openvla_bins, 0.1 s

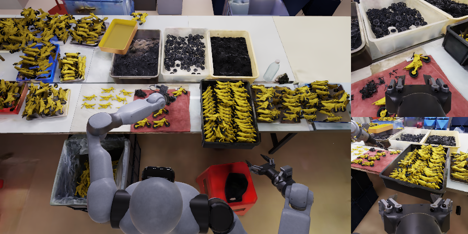R 409 213 1113, -29 -36 88, 94 -29 19, 90. L -22 -145 1460, 29 -20 93, 91 37 -20, 50. Camera 1274, 1 -49 -87

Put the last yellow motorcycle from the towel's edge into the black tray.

128 128 128 128 128 128 255 130 126 138 128 128 128 139
